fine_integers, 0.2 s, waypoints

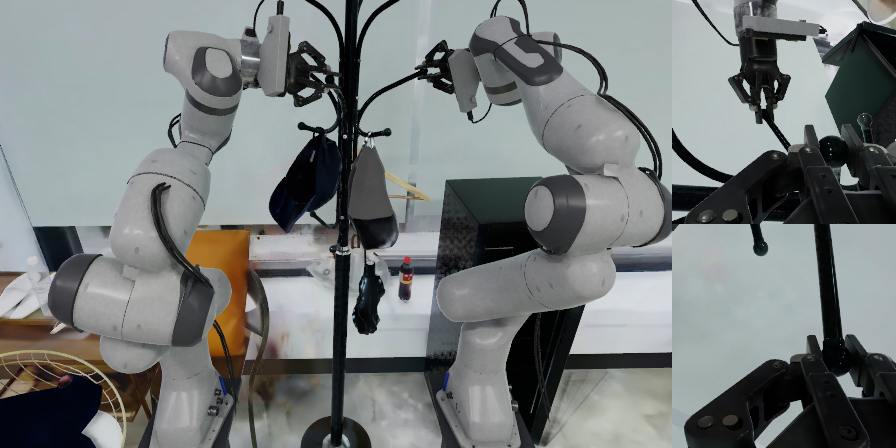R 447 -245 1521, 69 69 -22, -4 35 94, 23. L 228 -12 1539, 39 -89 -23, -29 12 -95, 23. Camera -749 -8 1703, 88 0 -47, -1 -100 -1
44709,-24455,152123,5193,19911,14097,2300,22778,-1226,153902,-7356,22604,-18727,2290

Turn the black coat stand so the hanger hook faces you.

43657,-25210,152190,7055,19515,13295,0,31159,4164,154310,-8062,22234,-16628,3
